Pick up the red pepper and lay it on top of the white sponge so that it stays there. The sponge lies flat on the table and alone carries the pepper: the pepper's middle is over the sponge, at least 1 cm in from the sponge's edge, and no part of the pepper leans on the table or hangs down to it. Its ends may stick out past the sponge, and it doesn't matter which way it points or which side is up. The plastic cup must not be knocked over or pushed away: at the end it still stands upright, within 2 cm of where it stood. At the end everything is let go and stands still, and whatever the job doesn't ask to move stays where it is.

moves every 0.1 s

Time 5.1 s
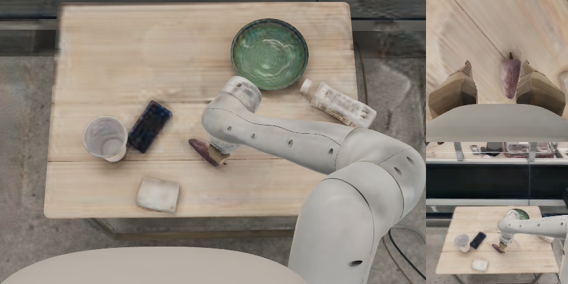C575 R516823333498600502437501422070e558688279

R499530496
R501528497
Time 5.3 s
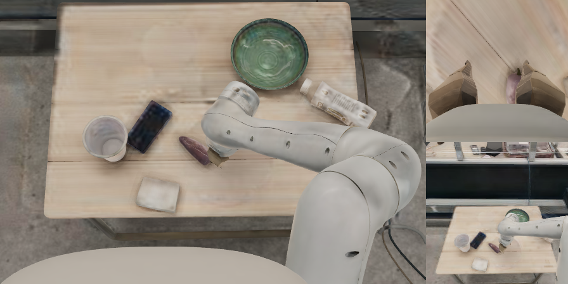C575 R515828333498600502437501422070e558691282

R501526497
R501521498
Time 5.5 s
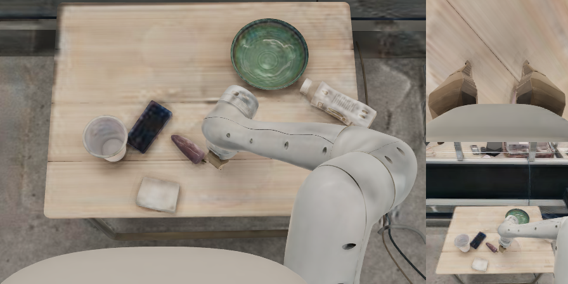C575 R515831333498600502437501422070e557693284

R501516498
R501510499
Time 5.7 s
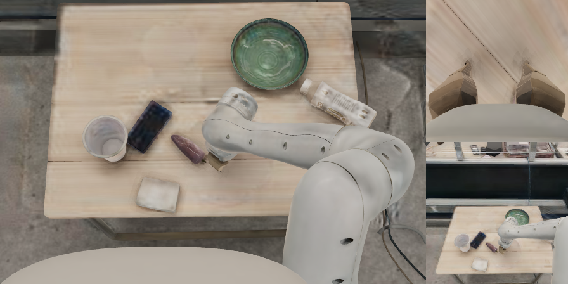C575 R515834332498600502437500422070e557694285

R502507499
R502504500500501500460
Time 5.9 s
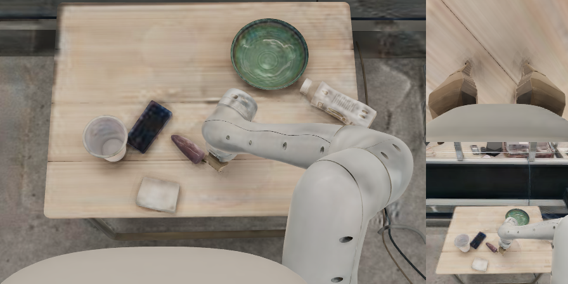C575 R515836332498600502437500422063e557695286

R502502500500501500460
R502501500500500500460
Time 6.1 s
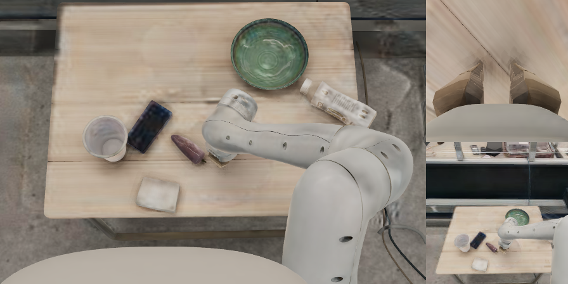C575 R515836332498600502437500422030e557695286

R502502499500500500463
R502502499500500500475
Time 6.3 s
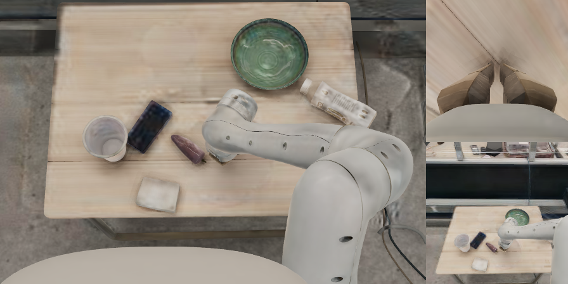C575 R515836332498600502437500422006e557695286

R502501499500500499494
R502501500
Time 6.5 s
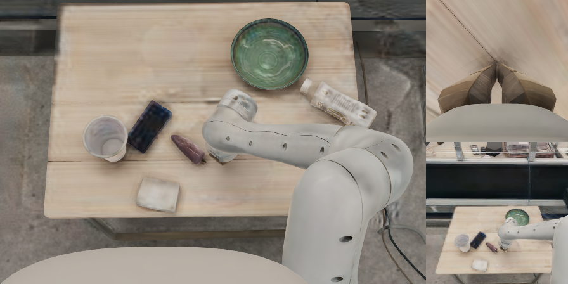C575 R515836332498600502437500422000e557695286

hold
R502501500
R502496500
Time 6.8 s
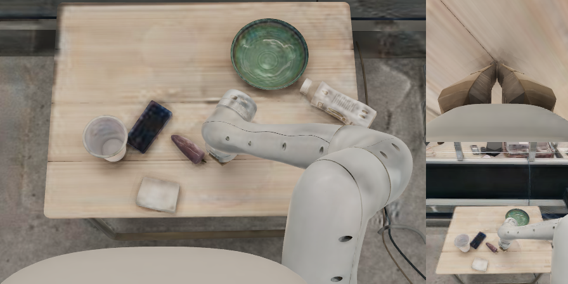C575 R515836332498600502437501422000e557695286

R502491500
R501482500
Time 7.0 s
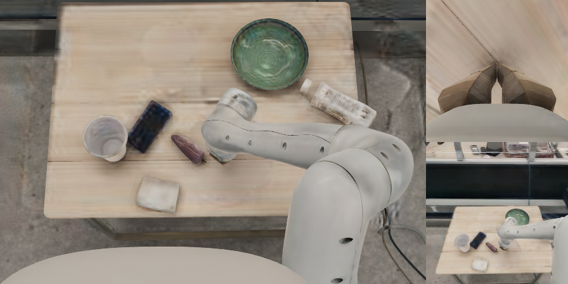C575 R515834332499600502437501422000e557694285

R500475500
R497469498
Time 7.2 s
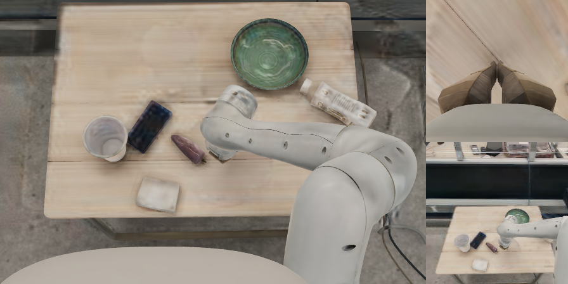C575 R515830332499600502437500422000e557692283

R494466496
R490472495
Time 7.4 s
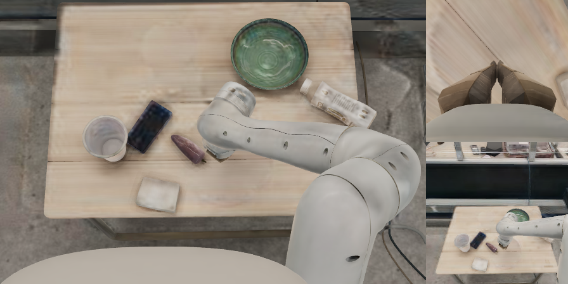C575 R513823331499600502437500422000e557688280

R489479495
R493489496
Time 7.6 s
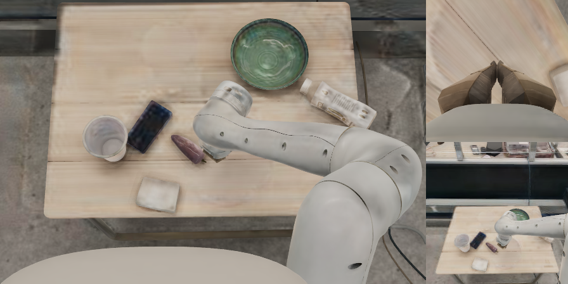C575 R512820330499600502437501423000e557686278

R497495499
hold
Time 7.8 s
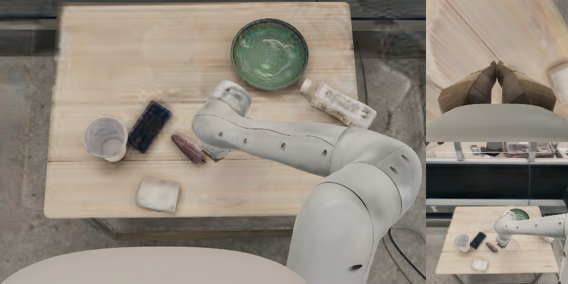C575 R511819330499600502437501422000e556685278

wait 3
R491500503499502500540
R481501506499503500540
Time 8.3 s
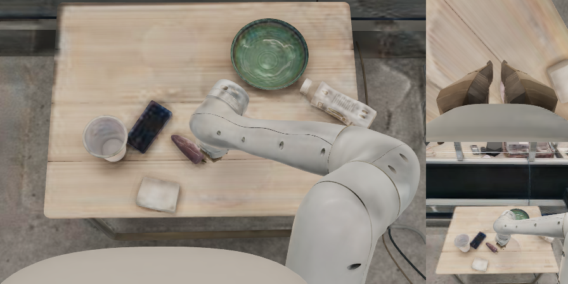C575 R509818330499600501435500424020e555685279

R473504511500503501540
R471507512500503500539
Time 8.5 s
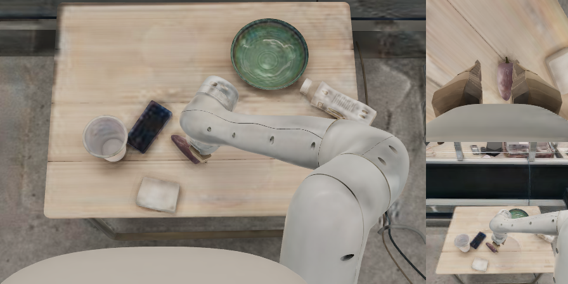C575 R504819332498600502433500425051e552687282

R472511511500503500526
R472515510500502500511
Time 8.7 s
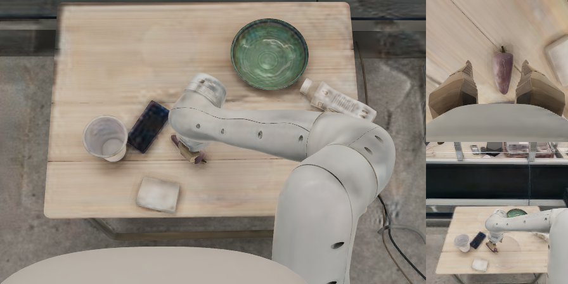C575 R499820333498600502432500427068e550688285

R478523508500503500500
R482528507500503500500
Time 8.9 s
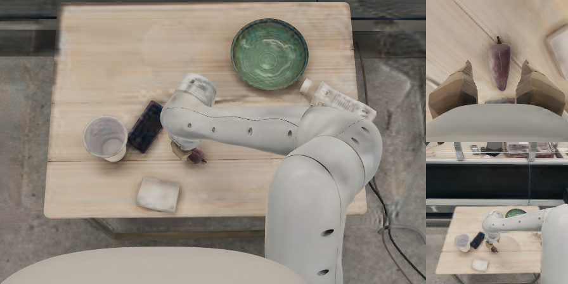C575 R494825336498600502430500429069e546692290

R490528503
R495526502
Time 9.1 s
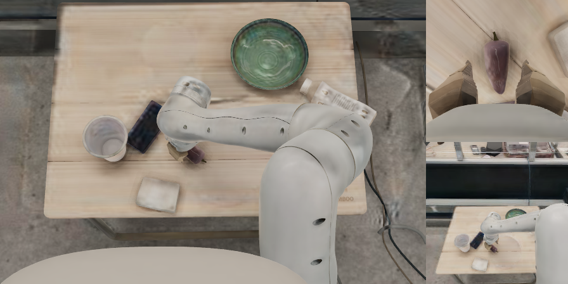C575 R492829336498600502430500429069e544694293

R499520501
R500516500
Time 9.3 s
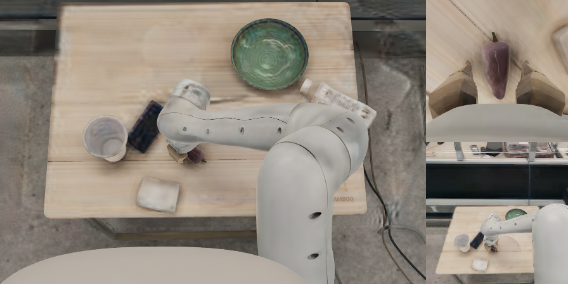C575 R492833336499600502430500429069e543696295

R501510501
R501507501
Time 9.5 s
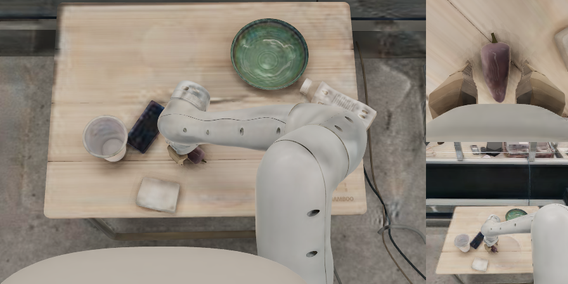C575 R492835336499600502430500429069e543698296

R501504501500500500460
R500502501500500500460
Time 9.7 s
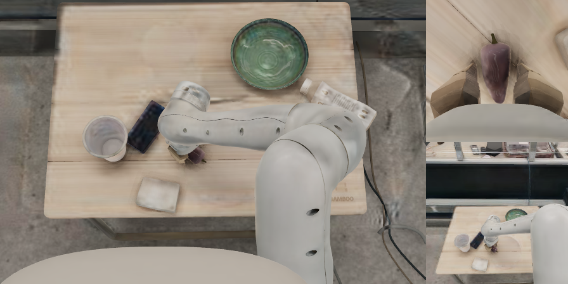C575 R492836336499600501430500429047e543698296

R501501502500501500460
R501501502500501500462
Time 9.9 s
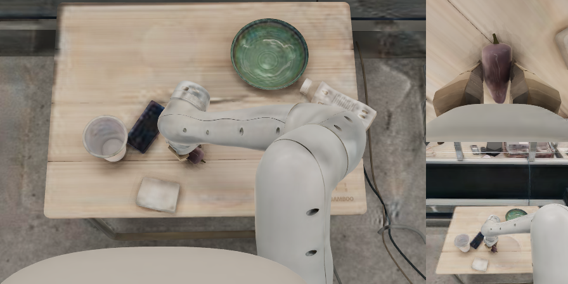C575 R492836336499600501430500429037e543698296

R501501501500500500463
R501501501500500500464
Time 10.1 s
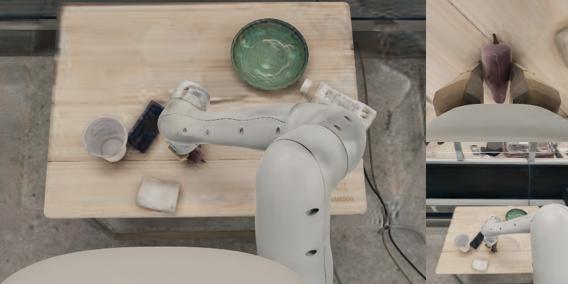C575 R492836336499600501430500429036e543698296

R501501501500500500464
R501497501
R501492501
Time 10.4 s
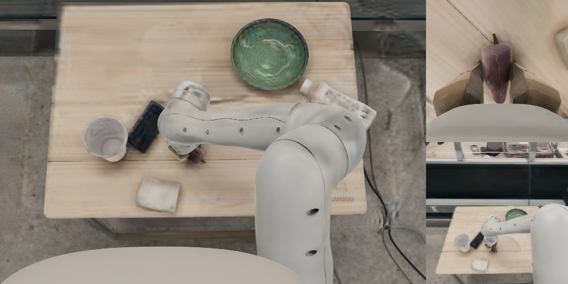C575 R492836336499600501430500429036e543698296

R500482501
R500475501
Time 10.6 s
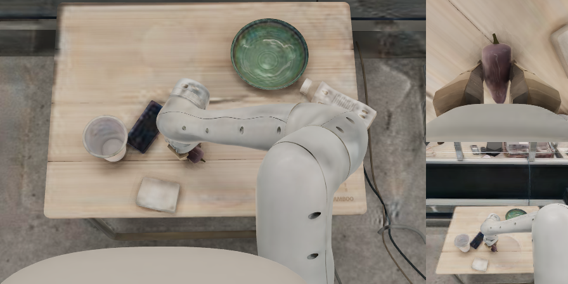C575 R492832336499600501430500429036e543695294

R498469498
R497466495
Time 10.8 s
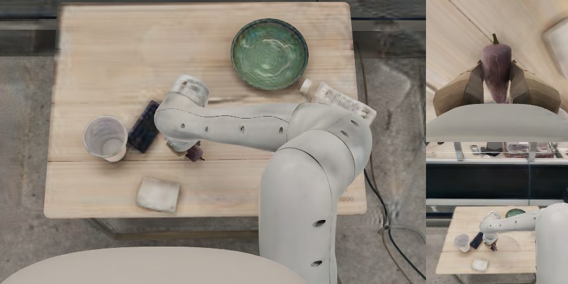C575 R491826335499600501430500429036e544692292

R494472492
R494479491
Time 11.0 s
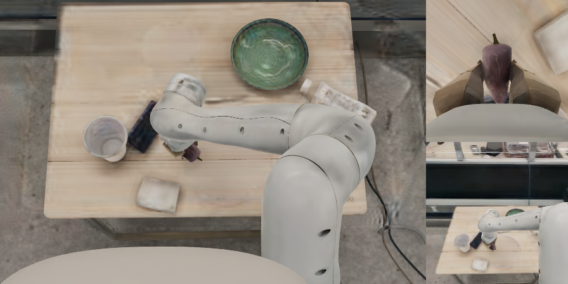C575 R490820333499600501430500429036e544689289

R497490494
R500496499
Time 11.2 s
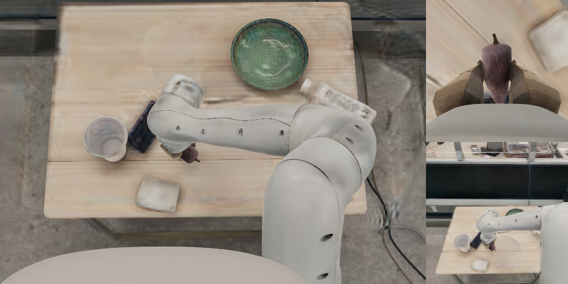C575 R489819332499600501430500429036e544688288

hold
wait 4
R490502486500499500490e500500499
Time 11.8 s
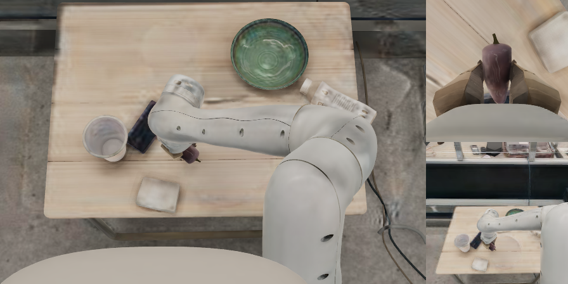C575 R489819332499600501430500429036e544688288

R470504453500495500490e498501499
R457503429500492500490e496501498
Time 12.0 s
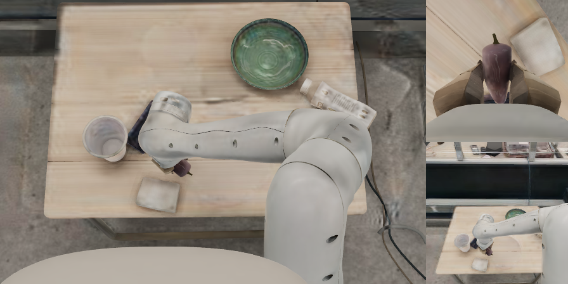C575 R482820320499600502432500427036e544688288

R466500439500492501490e496500498
R485499472500495501490e498500498
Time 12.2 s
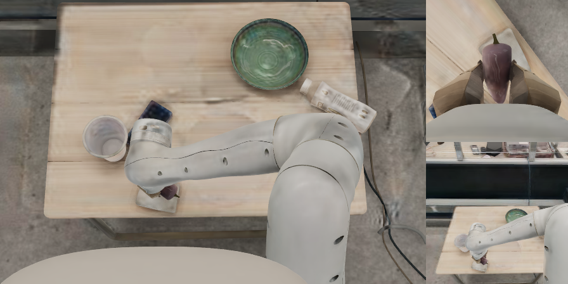C575 R476820309498600501436500424036e543688287

R497499495
hold
